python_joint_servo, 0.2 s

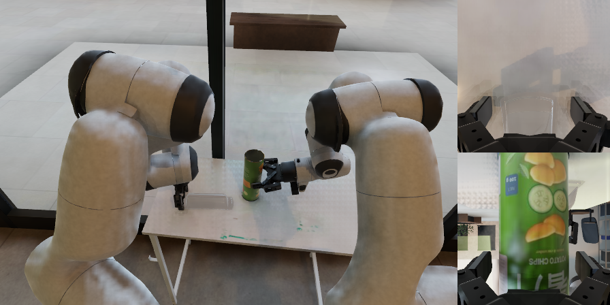R joints 14 39 -17 -119 89 94 -22, 518 -39 104, -1 97 -25, -100 -1 1, 85. L joints -30 26 21 -140 -31 162 -117, 468 218 16, 0 0 -100, 100 0 0, 80. Camera -164 24 829, 74 3 -67, 5 -100 1
right.servo_j([0.241, 0.677, -0.291, -2.080, 1.550, 1.639, -0.376])
right.gripper.move(0.085)
left.servo_j([-0.530, 0.458, 0.371, -2.438, -0.536, 2.824, -2.038])
left.gripper.move(0.080)

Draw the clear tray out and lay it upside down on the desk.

left.servo_j([-0.531, 0.456, 0.373, -2.438, -0.532, 2.822, -2.041])
left.gripper.move(0.085)
